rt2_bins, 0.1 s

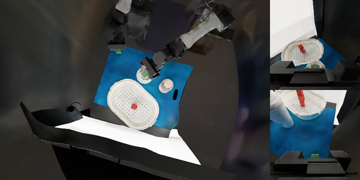R 318 -263 22, 63 24 -74, 35 -94 0, 25. L 427 -65 150, 67 -48 -56, -58 -81 0, 51. Camera 660 -36 1505, -10 -4 -99, -34 94 0

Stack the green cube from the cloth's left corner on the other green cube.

0 128 128 131 128 128 128 233 129 127 130 127 127 128 82
